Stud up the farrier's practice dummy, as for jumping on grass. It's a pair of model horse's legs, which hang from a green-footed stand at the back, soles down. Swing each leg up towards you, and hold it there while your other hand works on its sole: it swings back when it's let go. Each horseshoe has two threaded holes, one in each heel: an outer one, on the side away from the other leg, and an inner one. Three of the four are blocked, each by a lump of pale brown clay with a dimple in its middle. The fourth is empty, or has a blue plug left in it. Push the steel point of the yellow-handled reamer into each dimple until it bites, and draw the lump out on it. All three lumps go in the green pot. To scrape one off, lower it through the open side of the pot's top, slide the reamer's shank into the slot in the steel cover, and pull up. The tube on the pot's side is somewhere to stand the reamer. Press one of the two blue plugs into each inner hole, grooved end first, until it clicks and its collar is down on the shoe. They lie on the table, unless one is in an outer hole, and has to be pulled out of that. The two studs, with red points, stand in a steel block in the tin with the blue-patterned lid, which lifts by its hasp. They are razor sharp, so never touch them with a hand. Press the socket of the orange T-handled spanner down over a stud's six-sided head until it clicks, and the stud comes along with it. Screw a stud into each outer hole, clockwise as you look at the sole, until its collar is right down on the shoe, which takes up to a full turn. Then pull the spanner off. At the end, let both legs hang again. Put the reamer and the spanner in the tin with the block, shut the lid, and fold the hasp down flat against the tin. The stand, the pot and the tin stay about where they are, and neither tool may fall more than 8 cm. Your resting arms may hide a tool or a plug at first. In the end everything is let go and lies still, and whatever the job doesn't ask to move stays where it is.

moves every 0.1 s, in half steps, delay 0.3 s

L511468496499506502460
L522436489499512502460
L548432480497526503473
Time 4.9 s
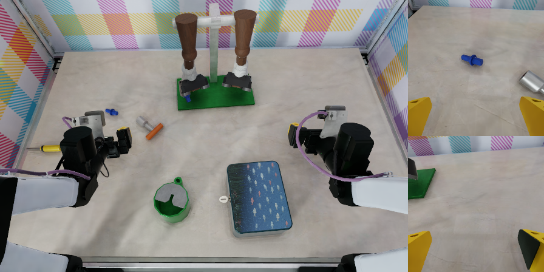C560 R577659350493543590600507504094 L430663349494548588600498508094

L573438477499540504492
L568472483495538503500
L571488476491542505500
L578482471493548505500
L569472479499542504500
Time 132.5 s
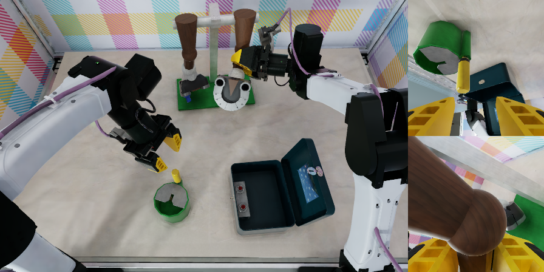C560 R521631384405513529524589539029 L482637314540589479550497586044

L438552566515494548500
L448546558513494541500
L441548563515494545500
L436548569516492550500
L447542562515494541500
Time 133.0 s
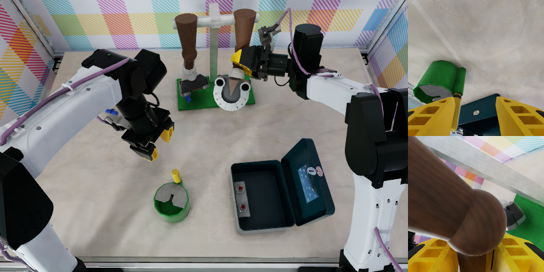C560 R521631384405513529524589539029 L474644324519597488549502587044

L440542567517492545500
L434540575522492549500
L447534568518492541500
L441534573521492543500
L435534579525492549500
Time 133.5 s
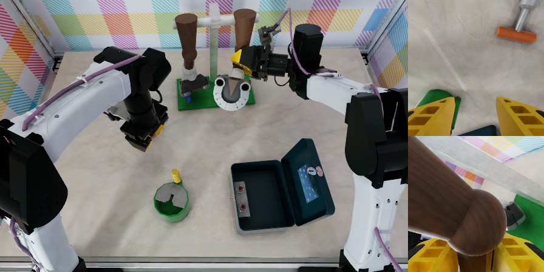C560 R521631384405513529524589539029 L466649333498600495547505588044

L427532590528492557500
L423530594530492561500
L422522596532492562500
L421516593532492562500
L421508590535492562500
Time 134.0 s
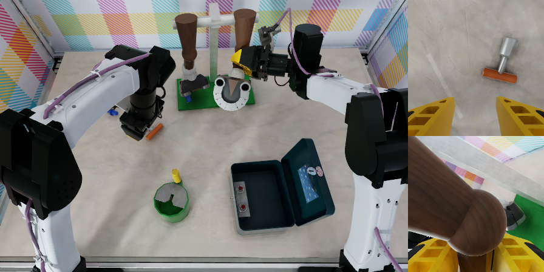C560 R521631384405513529524589539029 L458653344474596506543506590044

L424506583533492561500
L441504563526492550500
L447514555521494541500
L450522545519496534500
L451528540516496528500
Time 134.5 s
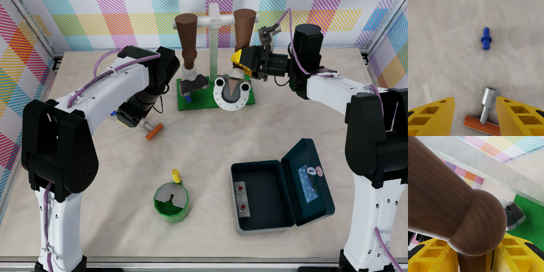C560 R521631384405513529524589539029 L448654358447583519539504592044

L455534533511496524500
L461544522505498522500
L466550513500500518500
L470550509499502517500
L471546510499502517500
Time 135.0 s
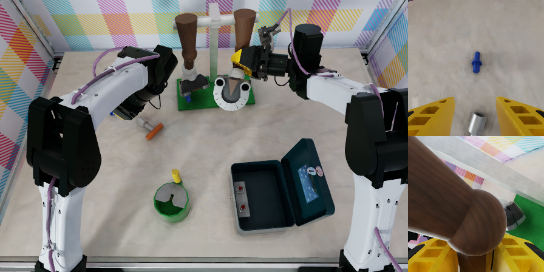C560 R521631384405513529524589539029 L442654364439575525536498593044

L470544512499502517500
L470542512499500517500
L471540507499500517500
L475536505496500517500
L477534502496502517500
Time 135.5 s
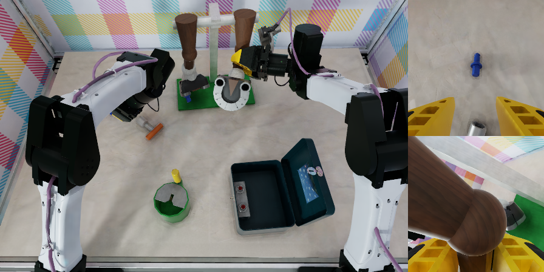C560 R521631384405513529524589539029 L440658366438574526536498593044

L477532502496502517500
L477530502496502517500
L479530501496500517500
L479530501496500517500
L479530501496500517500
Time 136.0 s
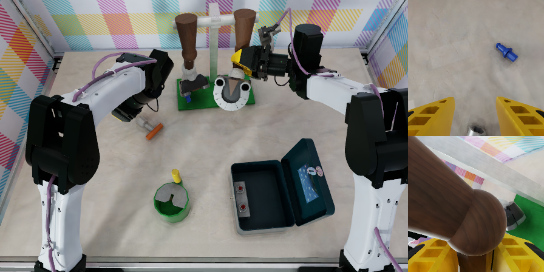C560 R521631384405513529524589539029 L439659366438574526536498593044

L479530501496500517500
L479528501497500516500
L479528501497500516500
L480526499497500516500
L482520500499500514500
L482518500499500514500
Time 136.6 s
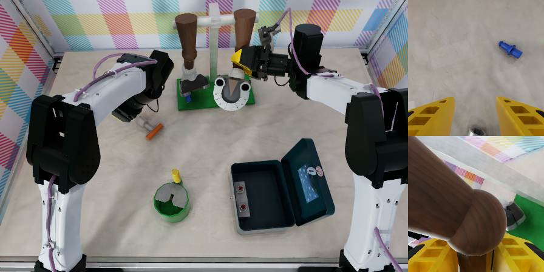C560 R521631384405513529524589539029 L439659366437574526536498593044

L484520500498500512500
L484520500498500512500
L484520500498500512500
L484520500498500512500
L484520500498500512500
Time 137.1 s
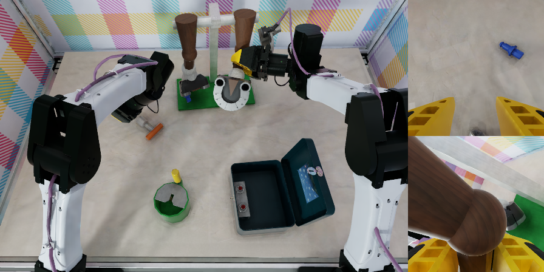C560 R521631384405513529524589539029 L439660366437573526536499593044

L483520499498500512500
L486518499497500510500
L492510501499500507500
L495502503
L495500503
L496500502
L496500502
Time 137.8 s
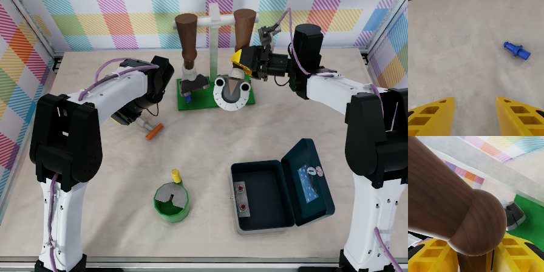C560 R521631384405513529524589539029 L437662366434571525536501593044

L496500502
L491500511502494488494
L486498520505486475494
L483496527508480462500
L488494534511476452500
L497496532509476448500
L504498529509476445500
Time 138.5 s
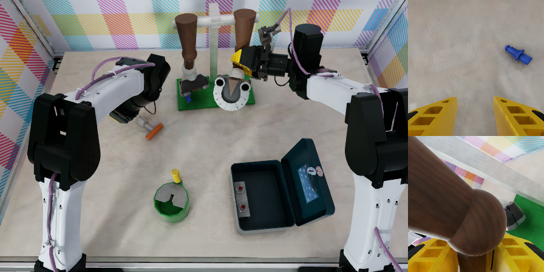C560 R521631384405513529524589539029 L435662367436573523533499594038

L508502525507478444500
L509504520504478444500
L508502522506476443500
L508500525506476443500
L509498523506476443500
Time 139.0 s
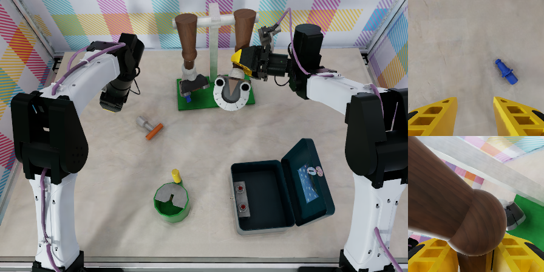C560 R521631384405513529524589539029 L430661374455587521516484598038

L512496523507476441500
L514494524507476441500
L517492527507478441500
L516490531508478439500
L517490530508478439500
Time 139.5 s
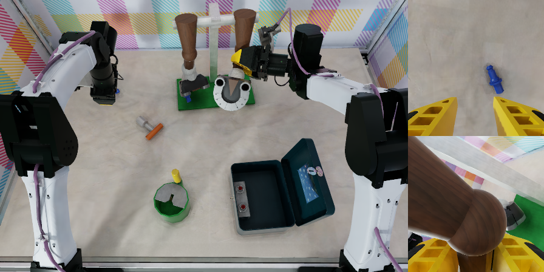C560 R521631384405513529524589539029 L426661380478595521494477597038

L516490528507478438500
L518490528507478441500
L524490522505486453500
L531496515504492467500
L537498515505496475500
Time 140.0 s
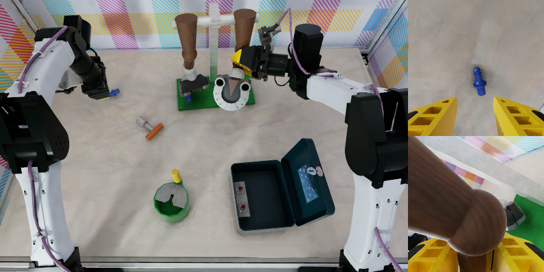C560 R521631384405513529524589539029 L422661386503597525472477593038

L536500516505498481500
L533506517504500483500
L530512517504500485500
L529516518504500485500
L529508518506500487500
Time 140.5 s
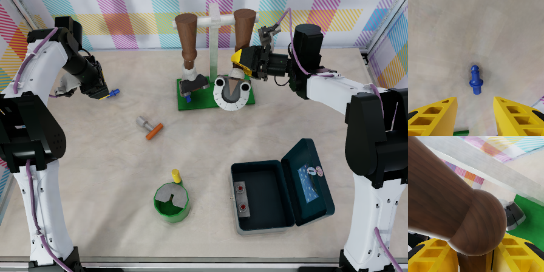C560 R521631384405513529524589539029 L422662387513596526464480591038

L527504517506500487500
L525502513504500488500
L525502510503500487500
L525502510503502487500
L525502510503502487500
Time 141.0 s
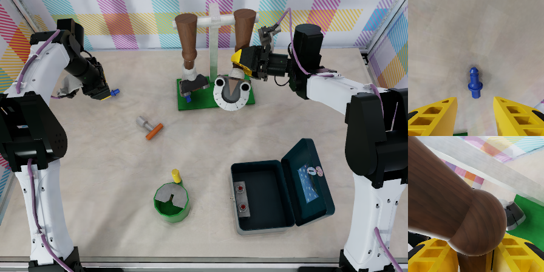C560 R521631384405513529524589539029 L423664388514596526463480591038

L527500512503502487500
L528498510504502488500
L527494512504502488500
L525492510504502488500
L525494510504502488500
L525494510504502488500
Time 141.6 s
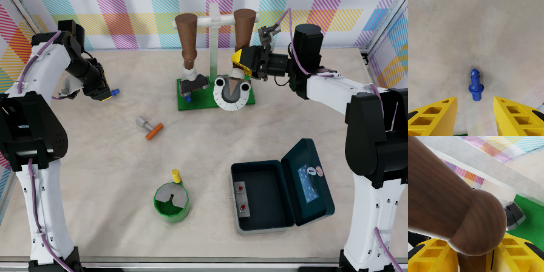C560 R521631384405513529524589539029 L423665388514596525463481591038

L525492510504502488500
L525494510504502488500
L525494510504502488500
L525492510504502488500
L525492510504502488500
L527492512504502488500
L527492512504502488500
L525492510504502488500
L525494510504502488500
L525492510504502488500
L525492510504502488500
L525492510504502488500
L525494510504502488500
L525492510504502488500
L521494509506500489500
L520494511505500491500
L518494510505500491500
L519492508504500493500
L518492507504500493500
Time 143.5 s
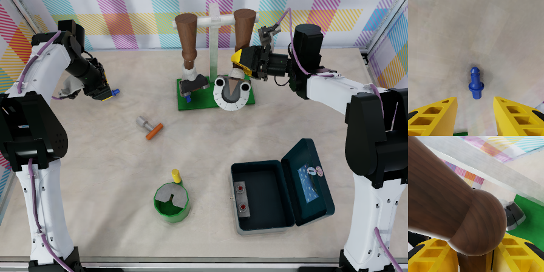C560 R521631384405513529524589539029 L423665388516595526463481591038

L525506513504502493500
L532518518504502493500
L533522519504502493500
L535526521504502493500
L532520521506502492500
L529514521506500492500
L527510517505500494500
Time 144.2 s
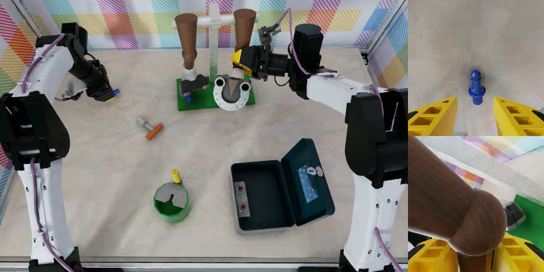C560 R521631384405513529524589539029 L424668389516595525463482591038

L527516514504500493500
L527520512501502493500
L525520513502502494500
L525518513502502494500
L524508515505502494500
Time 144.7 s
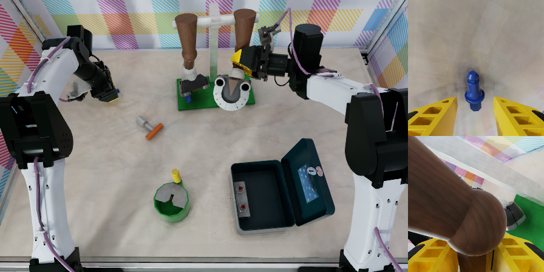C560 R521631384405513529524589539029 L426671391516595527462481591038

L523500513505502494500
L523500513505502494500
L523500513505502494500
L523500513505502494500
L523500513505502494500
L522500511505502494500
L518500507502500494500
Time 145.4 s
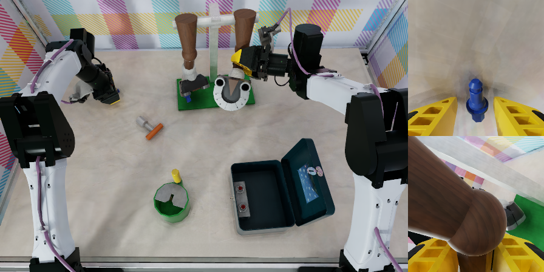C560 R521631384405513529524589539029 L426673391516595526463482591038

L510502503
L504502498
hold
hold
L500502497498500499494
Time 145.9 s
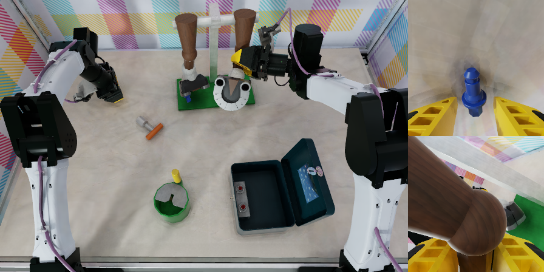C560 R521631384405513529524589539029 L429673392518594528463480591038

L500502497498500499494
L500502497498500499488
L498500499498500499488
L498500499500500500488
L498498499500500500488
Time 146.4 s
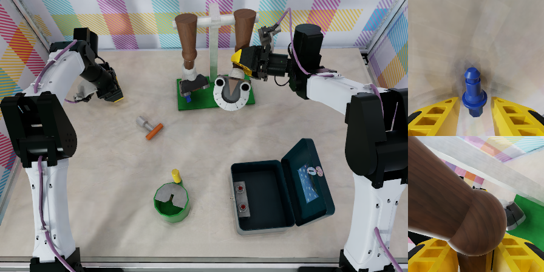C560 R521631384405513529524589539029 L429673392519594528462481591030

L498498499500500500490
L497498497500500500492
L498498499500500500493
L497498497500500500495
L498498496498500499495
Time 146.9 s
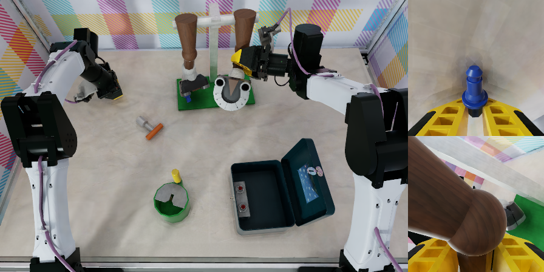C560 R521631384405513529524589539029 L429674393519594528462481591012

L498500496498500499504
L498500496
L498498496
L498500496
L498498496
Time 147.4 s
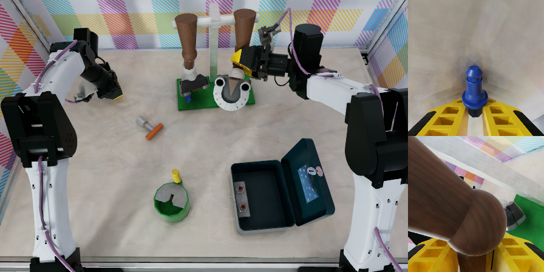C560 R521631384405513529524589539029 L429674393519594528462481591012

L498498496
L498498496
L498500496
L498500496
L498498496
L498498496
L498500496
L498498496
L498498496
L498498496
L498498496
L498500496
L498500496
L498498496
L498498496
L498498496
L498500496
L498498496
L498500496
L498500496
L493480489499502502500
L490462481499504502500
L488460467497520500500
L490458453497536500500
L492458437497548500500
L488458426494554501500
L487458425496558502500
L487458427499560502500
L487456425499562502500
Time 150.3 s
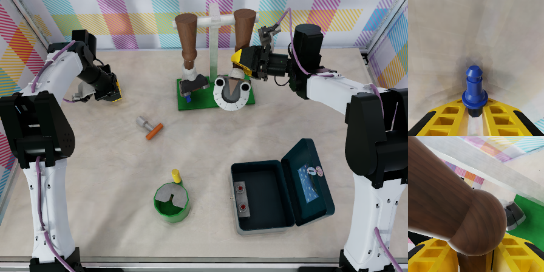C560 R521631384405513529524589539029 L430674389524594524477482596012

L488456423500562500500
L490456424500562500500
L488456423500562500500
L488454423500562500500
L488454423498562499500
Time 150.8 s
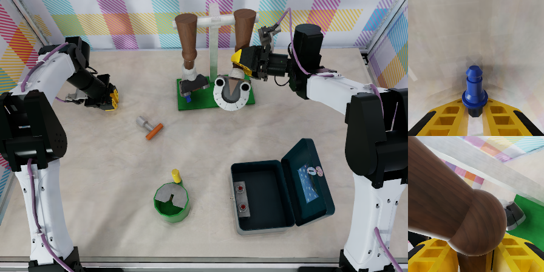C560 R521631384405513529524589539029 L429674378530595512511485598012

L489454421498562499500
L489454421500562497500
L489454419500562497500
L488456420498562499500
L485458423498560499500
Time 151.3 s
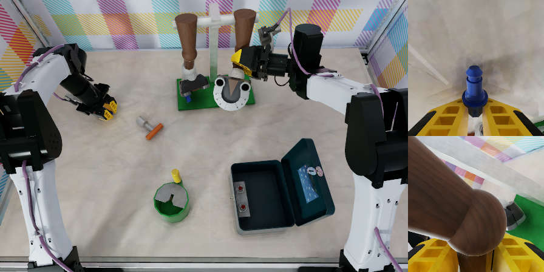C560 R521631384405513529524589539029 L428673368532595499544486588012

L484460428500556500500
L482460436499544502500
L481468448499532504500
L480476458499522504500
L481480464498516506500
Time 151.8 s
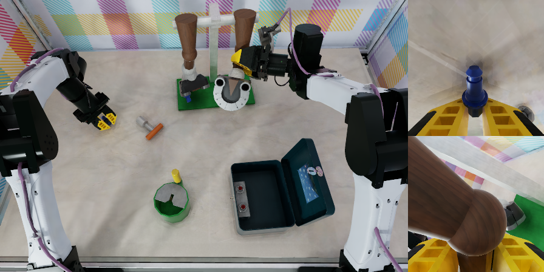C560 R521631384405513529524589539029 L428673358533593487571484569012

L481484469498510506500
L482490475498508506500
L482496475498506506500
L482500475496504505500
L482500475495504506500
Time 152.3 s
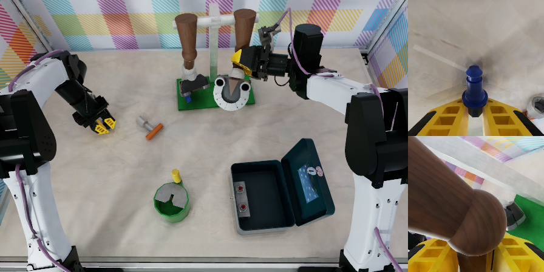C560 R521631384405513529524589539029 L428673355533593485578483561012

L483500476495504506500
L482500475495502506500
L483500476495502506500
L483500476495502506500
L483500476493502505500
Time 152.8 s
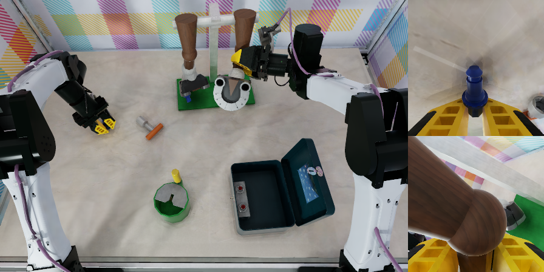C560 R521631384405513529524589539029 L428673355533593485578482560012

L482500475493502505500
L483500476493502505500
L482500475494502508500
L482500475494502508500
L482500475493502505500
L483500476493502505500
L483500476493502505500
L483500476492502506500
L482500475494502508500
L480498471494502508500
L478498467493502505500
L476498463493502505500
L473496460492502506500
L475496464491502505500
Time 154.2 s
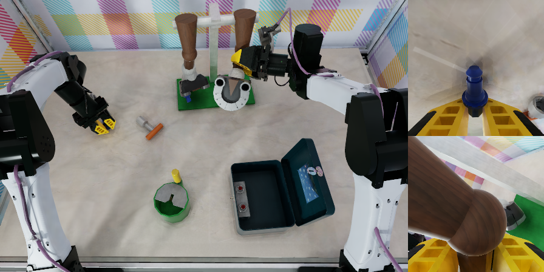C560 R521631384405513529524589539029 L428673355533593486578481559012

L480496471489500507500
L485498475488500505500
L486496479489500507500
L486496479489500507500
L486496479491500505500
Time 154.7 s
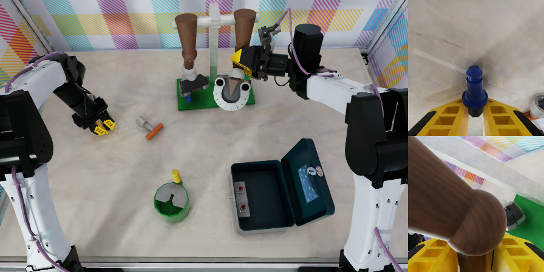C560 R521631384405513529524589539029 L428674355532594487579481558012

L486496479491500505500
L486498479489500507500
L485498477489500507500
L484498479489500507500
L486496479491500505500
L486496479491500505500
L486498479489500507500
L486498479489500507500
L484498479489500507500
L486498479489500507500
L486496479491500505500
L486496479491500505500
L486496479491500505500
L484498479489500507500
L484498479489500507500
L486496479491500505500
L487498481491500505500
L487496481491500505500
L487496481491500505500
L487496481491500505500
L487498481491500505500
L488498483492500504500
L490498487493500502500
L489498488493500502500
L490498490493500502500
L490498490
L490498490
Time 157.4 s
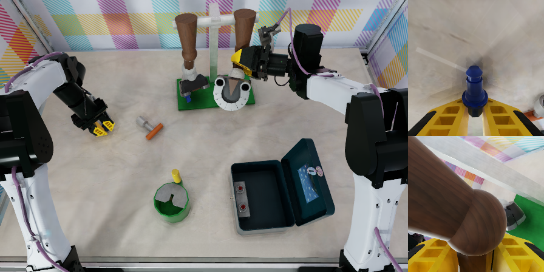C560 R521631384405513529524589539029 L427673354531594485579483559012

L490498490
L490498490
L490498490
L492498491
L492498494
L494498495
